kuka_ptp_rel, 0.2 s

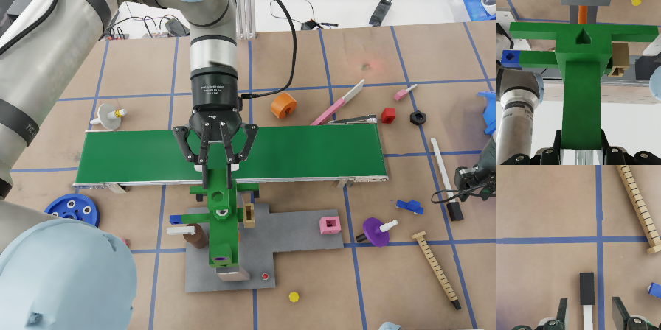R joints 59 -82 118 -113 -99 -211, 397 -504 97, -28 -2 -96, -1 100 -2, 44. L joints -107 -125 -57 -155 75 -9, 363 45 334, -93 1 -37, 1 -100 -4, 33. Camera 179 -22 807, 41 3 -91, -2 -100 -5

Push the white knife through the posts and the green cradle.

R: PTP_REL {A1 -0.28, A2 0.74, A3 1.23, A4 -2.04, A5 -0.05, A6 -0.27}
R: GRIP(43.8)
L: PTP_REL {A1 0.08, A2 -0.44, A3 0.02, A4 0.44, A5 0.05, A6 0.02}
L: GRIP(0.0)
